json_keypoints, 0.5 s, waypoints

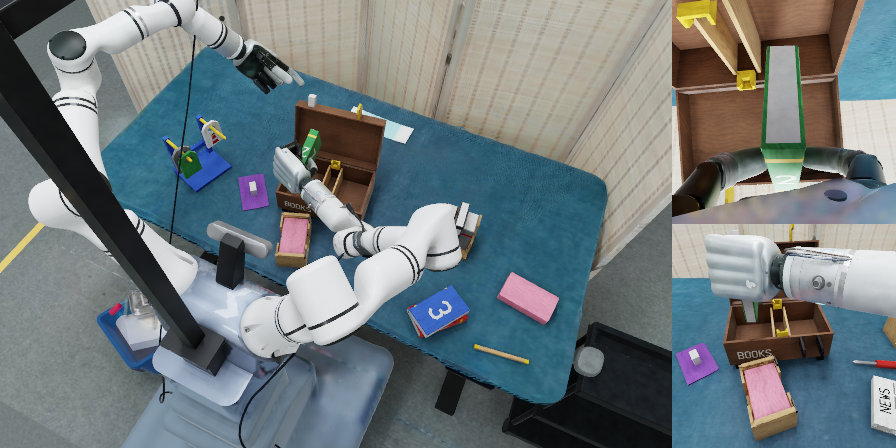R 437 54 203, 83 6 -55, -4 100 5, 21, tips -2 96 119, -15 116 149, -15 87 76, -34 78 72, -51 80 66. L 521 115 358, 1 -99 -15, 68 12 -72, 94, tips 6 67 144, 16 152 150, 21 87 84, 37 78 73, 54 80 67. Camera -237 -341 1155, 48 22 -85, 42 -91 1
{"right": {"points": [336.8, 46.7, 269.1, 437.6, 33.2, 202.1, 436.2, 74.2, 204.3], "thumb": [-1.8, 96.2, 119.0], "index": [-14.6, 115.6, 149.1], "middle": [-15.4, 86.7, 76.4], "ring": [-34.2, 78.5, 72.5], "little": [-51.5, 80.4, 66.3]}, "left": {"points": [519.1, 233.2, 375.7, 559.9, 121.3, 316.5, 481.9, 107.7, 399.1], "thumb": [6.2, 67.4, 144.0], "index": [16.4, 152.3, 150.0], "middle": [21.2, 86.7, 83.8], "ring": [37.0, 77.7, 72.6], "little": [54.3, 79.9, 67.2]}}

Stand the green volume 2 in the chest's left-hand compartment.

{"right": {"points": [350.8, 60.1, 267.9, 443.8, 60.7, 191.4, 441.8, 80.6, 191.8], "index": [-14.6, 115.7, 149.1], "ring": [-34.2, 78.5, 72.4]}, "left": {"points": [518.3, 233.0, 375.6, 560.7, 121.5, 314.2, 479.0, 107.3, 401.0], "thumb": [6.2, 67.9, 143.7], "index": [16.6, 151.8, 150.1]}}
